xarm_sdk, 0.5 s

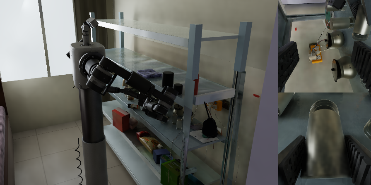R 555 -90 24, 74 36 -57, 44 -90 1, 40. L 520 7 136, 60 -78 -19, -7 19 -98, 58. Camera -287 -1655 904, 35 87 -34, 93 -37 0
right.set_servo_cartesian([554.7, -90.1, 23.9, 179.3, -55.3, 27.0])
right.set_gripper_position(422)
left.set_servo_cartesian([520.4, 7.0, 136.1, -101.2, 3.4, -142.9])
left.set_gripper_position(617)

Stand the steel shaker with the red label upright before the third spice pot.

right.set_servo_cartesian([552.2, -88.5, 37.8, 179.4, -55.2, 26.9])
right.set_gripper_position(286)
left.set_servo_cartesian([521.2, 7.1, 120.5, -102.0, 3.3, -142.9])
left.set_gripper_position(620)
